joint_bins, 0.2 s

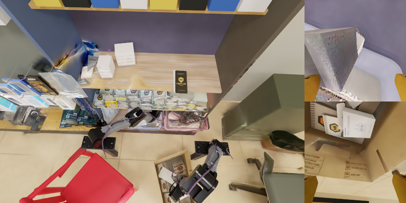R joints 139 144 50 9 -21 108, -262 -209 294, -30 -21 -93, 53 -85 2, 93. L joints -50 206 138 44 -64 -38, 465 45 238, 94 28 -17, 32 -90 30, 93. Camera -187 8 1464, 46 2 -89, 5 -100 0

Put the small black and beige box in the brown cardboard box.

128 128 128 128 128 128 255 128 128 128 128 128 128 255
